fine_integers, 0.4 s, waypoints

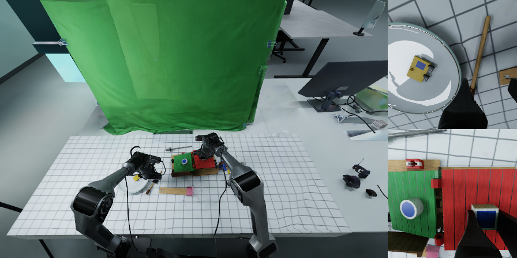R 424 -83 92, 16 10 -98, 15 -99 -7, 30. L 295 208 62, -2 0 -100, -33 -94 1, 60. Camera -58 -43 899, 65 2 -76, 2 -100 -1
42413,-8277,9214,-30388,-2156,-2481,2984,29526,20762,6174,30914,-5228,-306,5951

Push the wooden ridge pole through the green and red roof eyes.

42408,-8267,9214,-30387,-2160,-2481,0,29124,21189,5883,30809,-6328,-217,5960
